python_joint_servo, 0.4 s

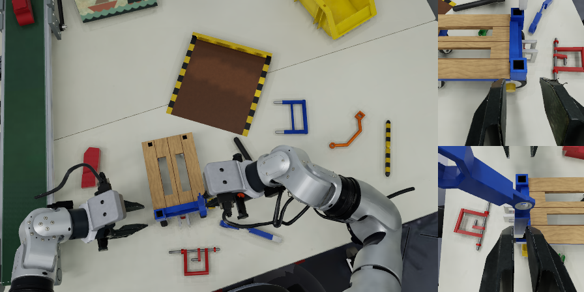R joints -51 -41 25 -22 27 63 57, 267 -10 125, 6 76 -65, 100 -10 -2, 10. L joints -69 70 -73 19 -54 -8 -73, 285 113 97, -5 -81 -58, -100 6 0, 29. Camera 78 37 947, 32 -11 -94, -33 -94 0
right.servo_j([-0.891, -0.715, 0.436, -0.377, 0.467, 1.092, 1.002])
right.gripper.move(0.010)
left.servo_j([-1.206, 1.230, -1.267, 0.339, -0.948, -0.147, -1.277])
left.gripper.move(0.029)

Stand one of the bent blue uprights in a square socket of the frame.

right.servo_j([-0.858, -0.716, 0.400, -0.377, 0.466, 1.052, 0.993])
right.gripper.move(0.000)
left.gripper.move(0.030)
